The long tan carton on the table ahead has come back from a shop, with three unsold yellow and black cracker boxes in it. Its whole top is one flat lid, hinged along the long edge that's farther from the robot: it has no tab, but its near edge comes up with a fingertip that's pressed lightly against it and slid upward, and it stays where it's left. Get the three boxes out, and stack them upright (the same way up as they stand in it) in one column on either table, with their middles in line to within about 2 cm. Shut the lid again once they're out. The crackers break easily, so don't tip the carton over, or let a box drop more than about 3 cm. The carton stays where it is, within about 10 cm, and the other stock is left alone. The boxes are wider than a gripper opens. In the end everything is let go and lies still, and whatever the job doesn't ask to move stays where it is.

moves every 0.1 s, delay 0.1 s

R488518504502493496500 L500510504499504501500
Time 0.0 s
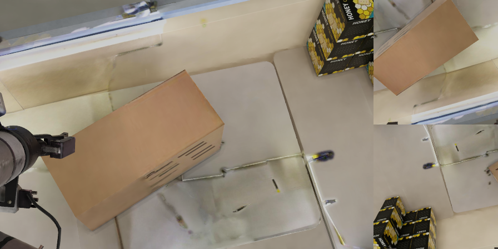C569 R600716323504587548400502506088 L434716326504588548400500508087

R477537507504486493500 L501521509498507501500
R462560512506477488494 L501536515496513502492
R450577516508470485494 L502549521494517503492
R443588518510465483490 L502558524493520504487
R438594519510463482490 L502563526493522504487
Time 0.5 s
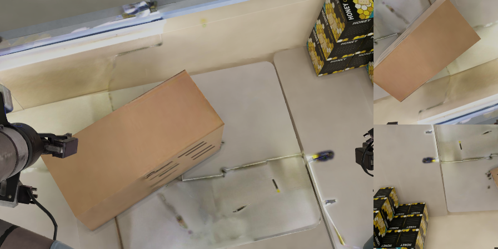C569 R591731327503585553402512486083 L435725330507589544402498519082

R436597518511461481490 L502566527493523504487
R434599518511461481492 L502567528493523504490
R433600518511461481491 L501568528492523504488
R433600517511461481492 L501569528492524504490
R433600517511461481492 L501569528492524504488
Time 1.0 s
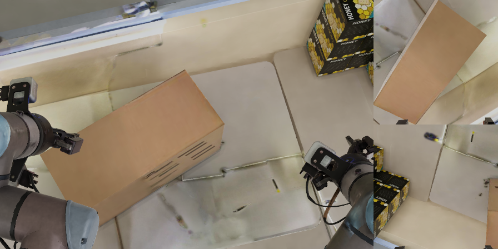C569 R574757333496579561417531455074 L435743338512592536408496540070

R433600516511461481492 L501569528492524504490
R433600515511461481491 L501569528492524504488
R432600514511461481492 L502569528492524504490
R432600514511461481491 L502568527492524504489
R432600514511461480492 L502568527492523504491
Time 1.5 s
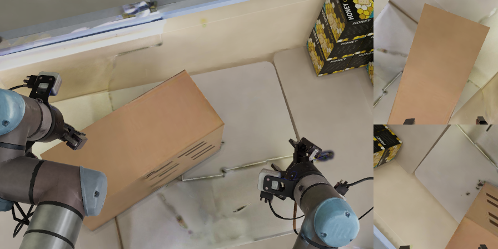C569 R553790340484573566452553430063 L436765347515596524423497564056

R432602514511460480492 L501564526493522503490
R432604514511460480493 L501559525494521503492
R432603515511460480491 L501551522495518503492
R433603515511460480492 L501544519495515502493
R434602515511461481492 L501531513497511502500
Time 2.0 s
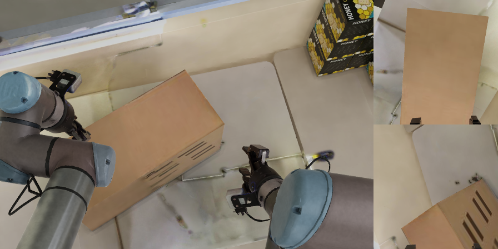C569 R536817346473571565491566425055 L437782354516598514438499578047

R435601515511461481492 L500520509498507501500
R442591513510465483494 L500511505499504501500
R449580511509469485494 L500505503
R463557508506478490500 L500502502
R476536505504486494500
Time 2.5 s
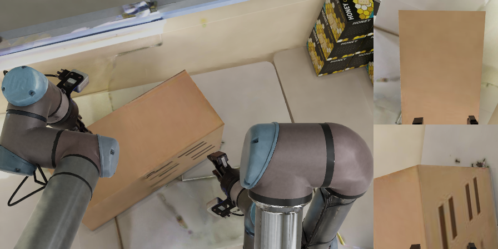C569 R518845351463571560531570436046 L437788356515598511444500583044

R487520502502493497500
R493510501501497498500
R497504500
R498502500
hold
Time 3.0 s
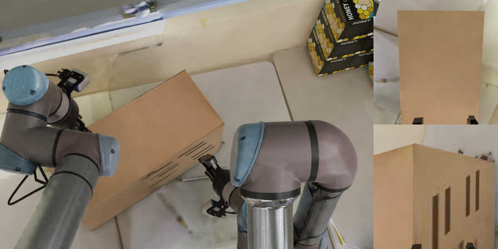C569 R513852352460571558540570441044 L437788357515598511444500583044

hold
hold
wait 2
R494516510508500506500
R488532520516500512500
R481548529524500517500
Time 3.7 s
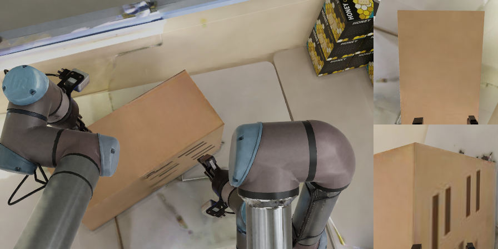C569 R512854353459568561539573444044 L437788357515598511444500583044

R477559534529501521500
R477553531526501519500
R479543526522500515500
R482528522514500510500
R483515520509500506500
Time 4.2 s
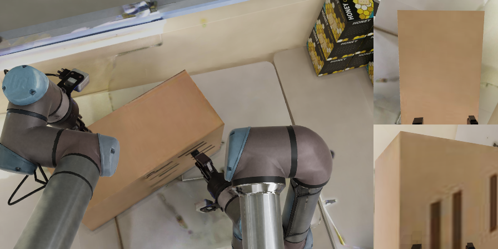C569 R506868363451544575525590463044 L437788357515598511444500583044

R487499515504500503500
R491486511
R494477508
R495470507
R494459508
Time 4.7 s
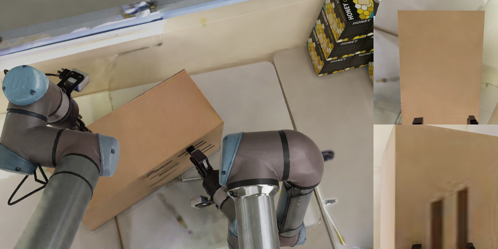C569 R503867367449538577521592468044 L437788357515598511444500583044

R494450509
R489436516
R484426523
R476418535498500499500
R469413545495500497500
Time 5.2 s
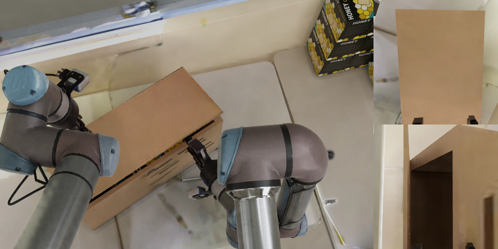C569 R500850372449538577521592468044 L437788357515598511444500583044

R462414555490500493500
R457416561486500490500
R451424568483500488500
R447431574482500487500
R443445579483500488500
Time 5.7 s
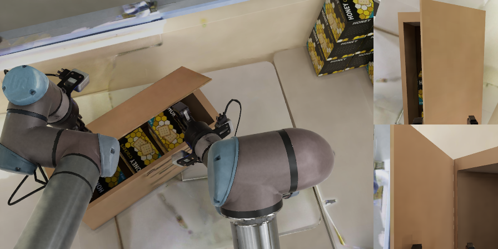C569 R489828388452550572527587458044 L437788357515598511444500583044

R440458583485500489500
R445470576488499492500
R451480568491500493500
R465487548494500496500
R478494530496500497500
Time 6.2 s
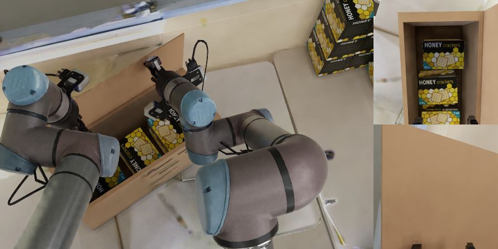C569 R473817412458565564536576446044 L437788357515598511444500583044

R488497516
R494499508
R497500504
R499501502
hold
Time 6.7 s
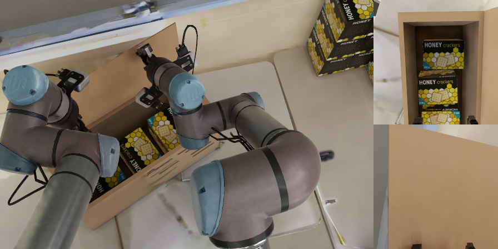C569 R469815418459567562537574445044 L437788357515598511444500583044

hold
hold
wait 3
R503511486491498496500 L504521502500499500500
R506523472481496492500 L507542504
R509535456471494487500 L512570507500497500500
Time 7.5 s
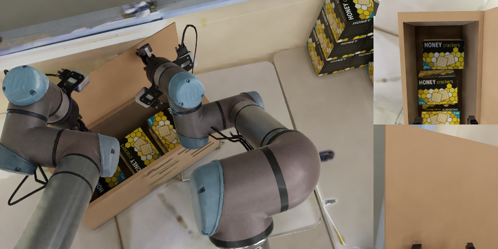C569 R469817417460569560538573443044 L437789357515598511444500583044

R512542445463493484500 L516590509500497500500
R513549437458492481500 L518604510500496500500
R514553433456491480500 L520612510500496500500
R513560434457491480500 L519616510500496500500
R513568435458491481500 L519618509500497500500
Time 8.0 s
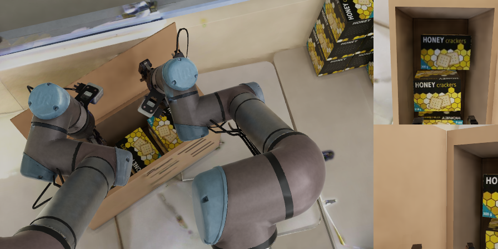C569 R473833399471593522554535423044 L442819360515598511441500580044

R509581445465493484500 L516619508
R506590454472494487500 L514620507500498500500
R502594468482496492500 L511618505
R499596479489498495500 L510616505
R498585487494499497500 L507602504
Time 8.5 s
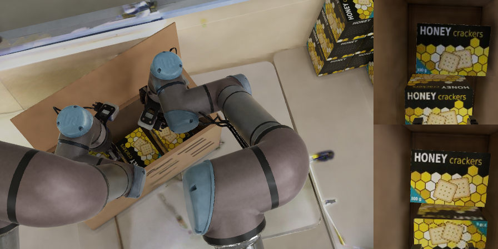C569 R475858385484598490561502421044 L447855363515598512439500579044

R497574493497499499500 L506589503
R498551496 L504562502
R498533498 L502540501
R498518499 L501522501
R498508500 L501511501
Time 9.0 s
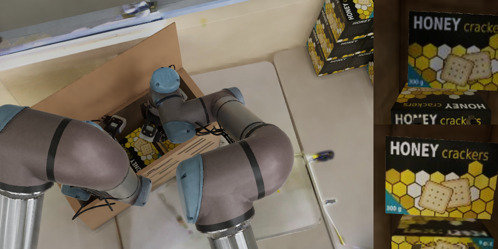C569 R474876383485598488561500421044 L448876363515598512439500579044

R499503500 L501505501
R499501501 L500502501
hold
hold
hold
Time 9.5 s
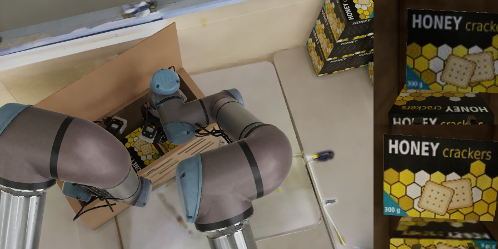C569 R474877383485598488562500421044 L448877364515598512439500579044

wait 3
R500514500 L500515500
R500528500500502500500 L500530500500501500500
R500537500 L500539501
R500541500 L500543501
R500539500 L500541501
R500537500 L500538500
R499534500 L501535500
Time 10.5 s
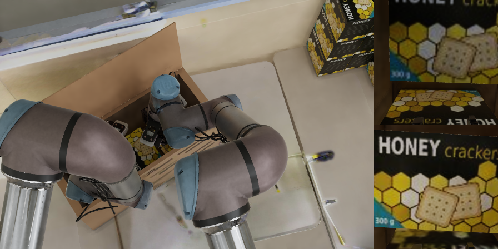C569 R474887383485598488561500421044 L448887364515598512439500579044

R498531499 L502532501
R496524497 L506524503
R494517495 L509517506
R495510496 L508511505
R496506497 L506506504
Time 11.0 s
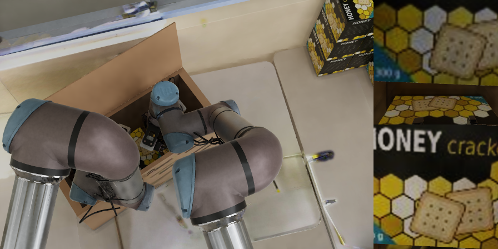C569 R473895383485598488561500420044 L449896365515598512439500579044

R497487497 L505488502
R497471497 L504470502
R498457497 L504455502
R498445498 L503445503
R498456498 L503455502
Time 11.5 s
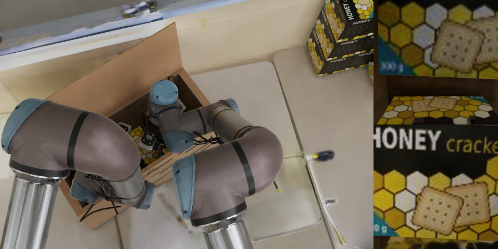C569 R473889383485598488560500420044 L450890365514598511439500579044

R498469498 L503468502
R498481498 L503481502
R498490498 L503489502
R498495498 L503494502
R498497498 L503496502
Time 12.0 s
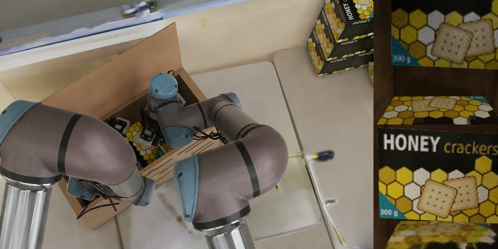C569 R473882383485598488560500420044 L450883365514598511439500579044

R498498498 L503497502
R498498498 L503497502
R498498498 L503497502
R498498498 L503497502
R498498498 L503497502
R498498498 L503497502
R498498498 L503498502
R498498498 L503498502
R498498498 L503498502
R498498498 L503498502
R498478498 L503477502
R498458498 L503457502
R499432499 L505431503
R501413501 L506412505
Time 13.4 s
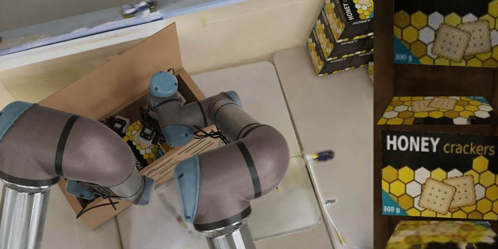C569 R473876383485598488560500420044 L450877365514598511439500579044

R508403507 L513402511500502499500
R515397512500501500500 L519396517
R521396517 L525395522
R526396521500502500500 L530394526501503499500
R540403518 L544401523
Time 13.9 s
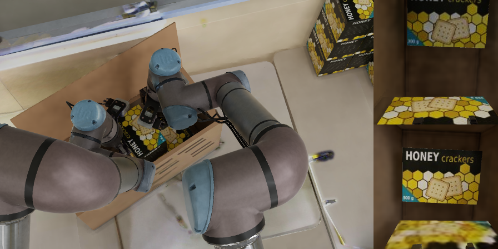C569 R477847386485598488560500420044 L454848369514598510440500580044

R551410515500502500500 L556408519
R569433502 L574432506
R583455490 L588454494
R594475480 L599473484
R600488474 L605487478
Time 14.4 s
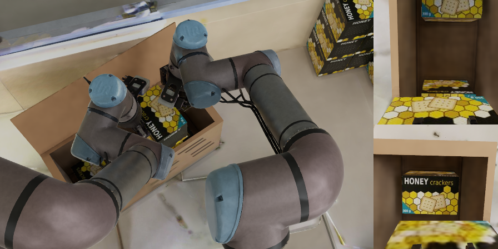C569 R497826388485598489558500419044 L473827371515598511441500581044

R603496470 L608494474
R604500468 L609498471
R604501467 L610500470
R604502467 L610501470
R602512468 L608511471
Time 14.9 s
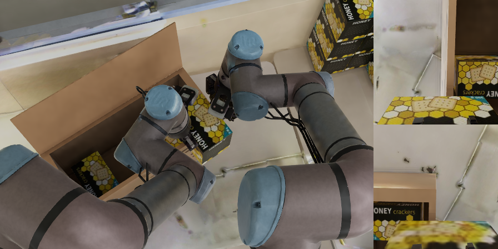C569 R525825381485598489558500419044 L501825364515598511441500581044

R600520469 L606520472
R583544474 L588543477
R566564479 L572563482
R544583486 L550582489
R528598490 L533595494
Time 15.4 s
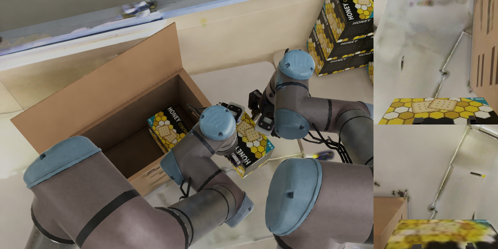C569 R553834373485598489558500419044 L529835356515598511441500581044

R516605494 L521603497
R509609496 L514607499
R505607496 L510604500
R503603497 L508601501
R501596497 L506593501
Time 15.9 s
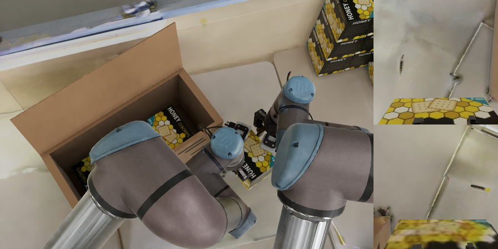C569 R559867371485598489558500419044 L535869354514598511441500581044

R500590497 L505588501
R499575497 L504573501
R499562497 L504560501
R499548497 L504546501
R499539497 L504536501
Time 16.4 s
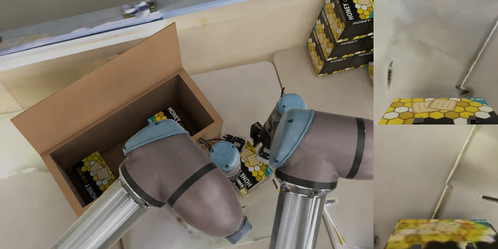C569 R559889371485598489558500419044 L535890354514598511441500581044

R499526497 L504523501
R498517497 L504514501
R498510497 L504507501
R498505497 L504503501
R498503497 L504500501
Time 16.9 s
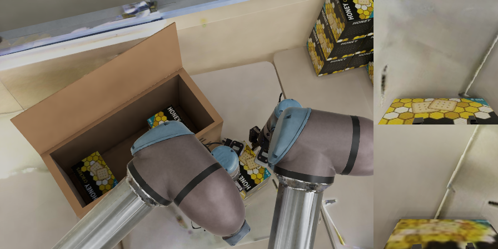C569 R559897372485598489558500419044 L535898354515598511441500581044

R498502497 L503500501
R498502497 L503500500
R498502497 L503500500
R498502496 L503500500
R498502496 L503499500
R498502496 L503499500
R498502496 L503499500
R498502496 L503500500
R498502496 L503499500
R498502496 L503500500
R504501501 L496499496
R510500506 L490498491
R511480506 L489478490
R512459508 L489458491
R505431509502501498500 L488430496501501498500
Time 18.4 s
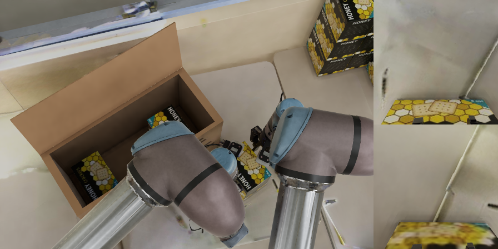C569 R560896372485598489558500419044 L534897353515598511442500581044

R498410510503501496500 L485411500503501496500
R490397511505500493500 L478398503505501493500
R483389513507500491500 L473392506506500491500
R468393518508500489500 L460396513507500489500
R455398523509501488500 L449402520508500488500
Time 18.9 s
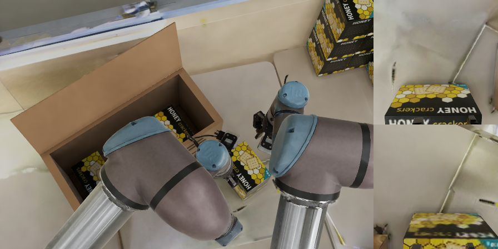C569 R559867377490599493558500419044 L528868354521597515442500581044

R435422531508501488500 L432425531508500489500
R419443537508501489500 L419446539508501490500
R407464544508501490500 L409467546507501491500
R399479546507501491500 L403482550507501492500
R394489548507501492500 L400491552506501492500
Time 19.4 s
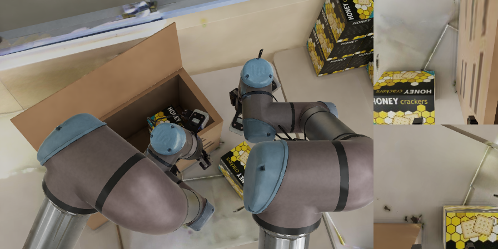C569 R537848388502600501558500419044 L506850365531592522442500582044

R392496547506501492500 L398496553506501492500
R401518543505501493500 L407519549505500493500
R410538539505501493500 L416540545505500494500
R435564527503501495500 L440566532504500495500
R457584517502501497500 L461585521502500497500
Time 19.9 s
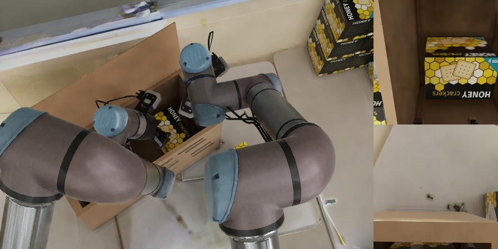C569 R508852402510599507557500418044 L478854381538588527443500582044

R476586508 L479586511
R488581503 L490582505
R494559501 L496559502
R498538500 L498539500
R499521500 L500522500
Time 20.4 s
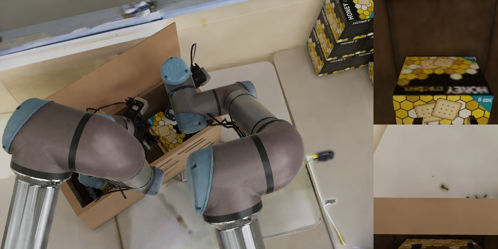C569 R502875404511599507557500418044 L473877384539588528443500582044

R500511500 L500511499
R500505500 L500505499
R500503500 L500503499
hold
hold
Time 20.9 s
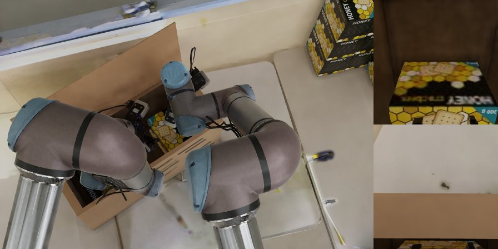C569 R502877404511599507557500418044 L473879384540588527443500582044

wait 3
R501517500 L500517501
R501534499 L500534501500501500500
R500546499 L500546501
R500552499 L500552500
R498547498 L502547502
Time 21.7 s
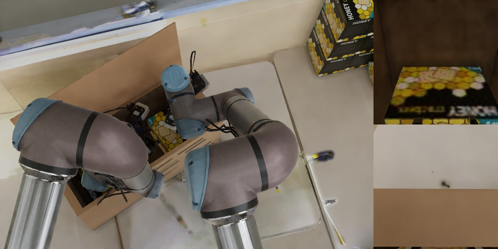C569 R502884404511599508557500418044 L473886384540588527443500582044

R496540497 L505540503
R494527495 L509527506
R491517493 L512517508
R493509494 L511509507
R495505496 L508505505
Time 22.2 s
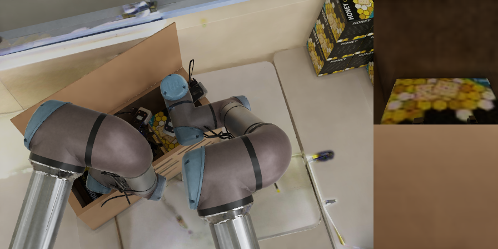C569 R500895403511599508557500418044 L475896385540588527443500582044

R497491498 L505492503
R497480498 L504479502
R497471498 L503470501
R497463499 L503461502
R497470498 L503469502
